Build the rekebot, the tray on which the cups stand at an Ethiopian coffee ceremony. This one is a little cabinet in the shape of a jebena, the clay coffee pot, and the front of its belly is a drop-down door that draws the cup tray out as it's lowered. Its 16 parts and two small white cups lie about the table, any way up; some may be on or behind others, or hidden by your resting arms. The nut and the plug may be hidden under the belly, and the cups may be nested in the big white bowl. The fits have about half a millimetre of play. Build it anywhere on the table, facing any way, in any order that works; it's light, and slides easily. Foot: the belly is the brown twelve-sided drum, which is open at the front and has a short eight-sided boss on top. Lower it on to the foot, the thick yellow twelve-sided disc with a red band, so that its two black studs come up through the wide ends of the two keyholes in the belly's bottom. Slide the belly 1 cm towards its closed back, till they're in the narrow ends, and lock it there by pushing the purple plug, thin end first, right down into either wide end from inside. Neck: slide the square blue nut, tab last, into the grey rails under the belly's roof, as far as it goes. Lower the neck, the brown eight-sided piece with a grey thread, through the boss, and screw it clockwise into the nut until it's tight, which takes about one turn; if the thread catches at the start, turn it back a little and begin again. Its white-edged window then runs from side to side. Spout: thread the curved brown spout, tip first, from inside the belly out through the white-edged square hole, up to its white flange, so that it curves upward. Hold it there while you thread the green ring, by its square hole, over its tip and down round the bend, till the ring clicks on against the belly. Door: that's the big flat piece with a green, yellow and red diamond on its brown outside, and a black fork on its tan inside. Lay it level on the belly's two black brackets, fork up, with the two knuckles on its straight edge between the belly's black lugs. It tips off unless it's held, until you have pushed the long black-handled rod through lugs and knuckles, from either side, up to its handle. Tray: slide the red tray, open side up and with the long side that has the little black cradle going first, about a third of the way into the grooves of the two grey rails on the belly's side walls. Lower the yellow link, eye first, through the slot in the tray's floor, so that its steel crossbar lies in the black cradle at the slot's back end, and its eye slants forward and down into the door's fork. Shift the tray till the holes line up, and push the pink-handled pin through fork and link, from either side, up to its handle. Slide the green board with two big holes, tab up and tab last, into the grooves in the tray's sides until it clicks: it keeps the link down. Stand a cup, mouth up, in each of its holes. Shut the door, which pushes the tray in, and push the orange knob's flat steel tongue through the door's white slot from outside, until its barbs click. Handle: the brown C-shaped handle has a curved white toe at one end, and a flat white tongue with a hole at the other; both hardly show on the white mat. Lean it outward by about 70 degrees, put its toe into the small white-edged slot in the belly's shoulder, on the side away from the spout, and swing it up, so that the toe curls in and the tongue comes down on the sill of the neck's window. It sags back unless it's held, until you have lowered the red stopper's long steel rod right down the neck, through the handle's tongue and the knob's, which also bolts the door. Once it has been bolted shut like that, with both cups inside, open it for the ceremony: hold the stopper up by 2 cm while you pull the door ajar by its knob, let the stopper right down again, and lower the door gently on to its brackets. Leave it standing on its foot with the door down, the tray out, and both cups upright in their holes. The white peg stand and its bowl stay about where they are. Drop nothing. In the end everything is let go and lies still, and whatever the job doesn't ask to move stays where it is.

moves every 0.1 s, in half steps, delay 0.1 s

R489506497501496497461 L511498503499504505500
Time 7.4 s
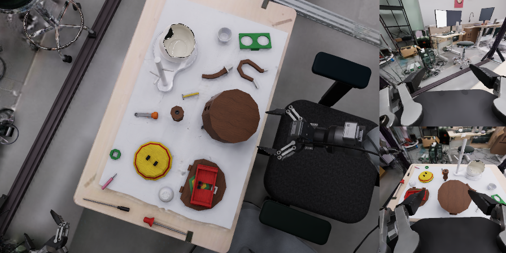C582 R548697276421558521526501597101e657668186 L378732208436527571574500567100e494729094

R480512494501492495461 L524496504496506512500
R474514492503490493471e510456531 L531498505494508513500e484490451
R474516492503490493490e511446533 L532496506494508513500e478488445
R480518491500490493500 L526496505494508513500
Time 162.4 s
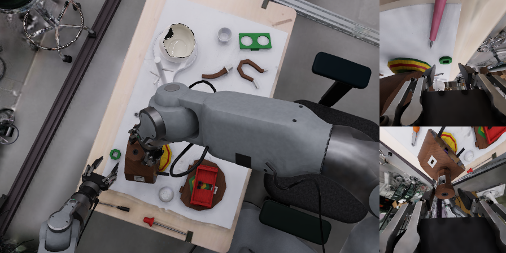C582 R463692258462589475556501417059e569584248 L431753255524570567406500534056e426648132

R498498504500466500500
R498498504500466500500
R498498504500464500500
R498500504500464500500
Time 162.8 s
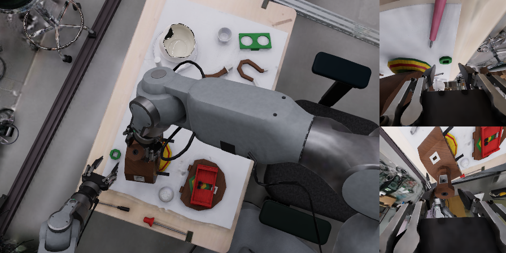C582 R464692257470589466576500435059e564587250 L431753255524570567406500534056e426648132

R496500505500480500500
R496500505
hold
hold
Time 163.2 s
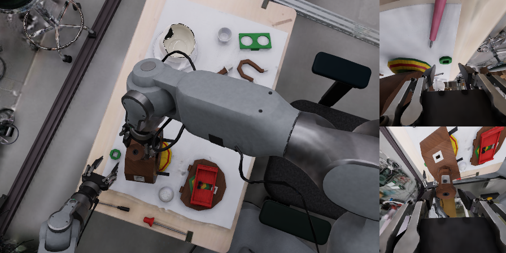C582 R463692258475589462583500445059e560589251 L431753255524570567406500534056e426648132

hold
R498498501500502500500
R496498500
R496500500502502499460
R497500499503502501460
R500500500501500502460
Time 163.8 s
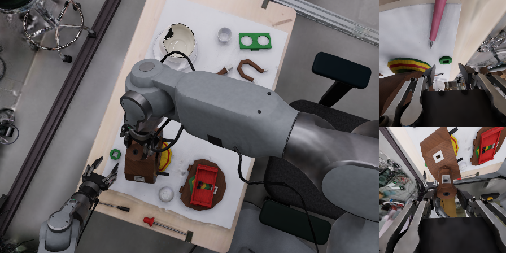C582 R463692258475590463583501444046e559588250 L431753255524570567406500534056e426648132

R500500500498500501460
R501500502500502500460
R500500500500502500460
R498500501500516500490
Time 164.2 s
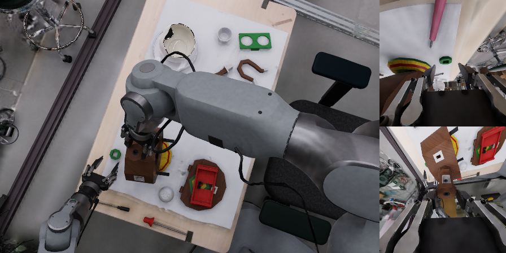C582 R463692258475590463583501444044e560588250 L431753255524570567406500534056e426648132

R498500501500530500490
R503502501500534500490
R503502501498534501490
R503502501498534501490
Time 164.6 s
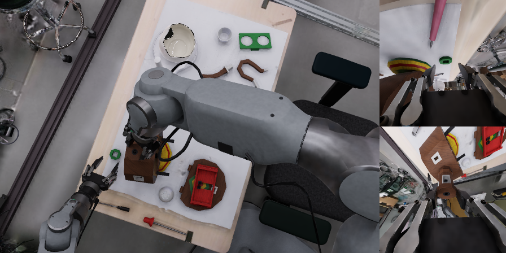C582 R462692258468589469570501428044e564586249 L431753255524570567406500534056e426648132

R503502501500534500490
R502502499500534500490
R502502499500534500490
R503502501500534500490
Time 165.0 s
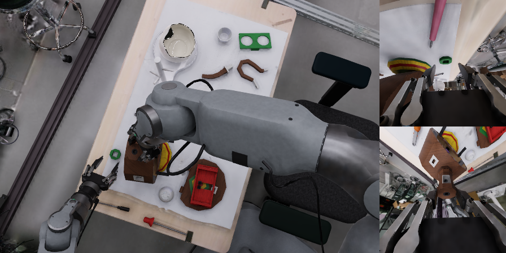C582 R462692259460589478549500413044e569584248 L431753255524570567406500534056e426648132

R503502501500534500490
R502502499500534500490e505478478
R502502499502534499490e496470470
R505502501502534499490
